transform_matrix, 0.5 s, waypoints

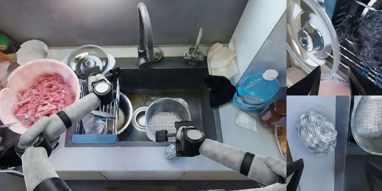R 303 -172 262, -2 1 -100, 100 2 -2, 89. L 577 206 279, 47 29 -84, -79 -29 -54, 39. Camera 46 -44 1287, 41 3 -91, 2 -100 -2
right matrix: -0.017 1.000 -0.021 0.303 1.000 0.017 0.011 -0.172 0.011 -0.021 -1.000 0.262; gripper: 0.089
left matrix: 0.400 -0.789 0.466 0.577 -0.911 -0.290 0.291 0.206 -0.095 -0.541 -0.835 0.279; gripper: 0.039

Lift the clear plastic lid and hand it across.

left matrix: 0.403 -0.792 0.459 0.598 -0.910 -0.295 0.291 0.220 -0.095 -0.535 -0.840 0.234
